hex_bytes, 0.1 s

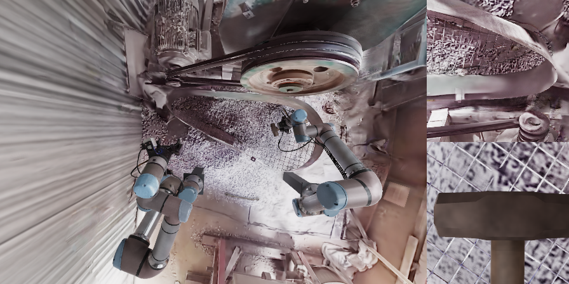R 476 1282 1, 7 97 -23, -27 24 93, 28. L -255 798 -61, 1 87 49, -100 -2 6, 88. Camera 1723, -5 99 -9, 100 5 0

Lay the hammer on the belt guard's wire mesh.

800800800800800800FFF800800800800800800000
